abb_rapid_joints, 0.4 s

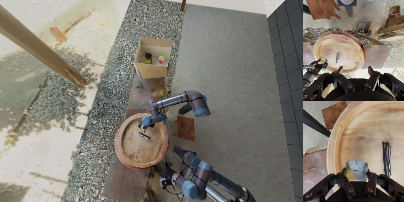R joints 115 -58 76 -107 -90 41, 576 64 142, 0 0 -100, 27 96 0, 69. L joints 72 -127 112 -103 -81 -15, 371 408 417, 49 0 -87, 1 100 0, 87. Camera 508 144 1384, 6 -28 -96, -98 -20 0
T_ROB_R: MoveAbsJ [114.8,-58.1,75.7,-107.4,-89.6,41.4], vmax, fine, tool0;
T_ROB_R: g_MoveTo 68.6;
T_ROB_L: MoveAbsJ [71.8,-127.0,112.4,-102.7,-81.4,-15.0], vmax, fine, tool0;
T_ROB_L: g_MoveTo 87.1;

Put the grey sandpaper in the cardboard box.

T_ROB_R: MoveAbsJ [114.6,-58.7,75.8,-106.9,-89.6,41.1], vmax, fine, tool0;
T_ROB_R: g_MoveTo 29.8;
